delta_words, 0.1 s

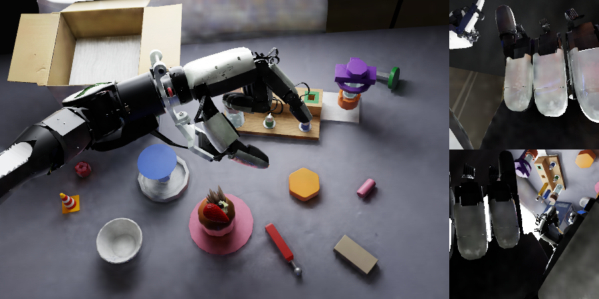R 273 467 214, 0 100 1, 13 1 -99, 93, tips 34 133 69, 38 10 77, 22 73 5, 37 71 -9, 48 71 -25. L 33 539 306, 69 -6 -72, 69 -22 69, 60, tips 43 -114 72, 43 -28 77, 22 -72 11, 34 -72 -3, 47 -70 -18. Camera 712, -7 88 47, 100 8 0

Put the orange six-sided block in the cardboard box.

R right 0 tipaway 0 L right 10 down 11 away 2 tipaway 8 cw 4 tipleft 5 close 3t500500500i500500500
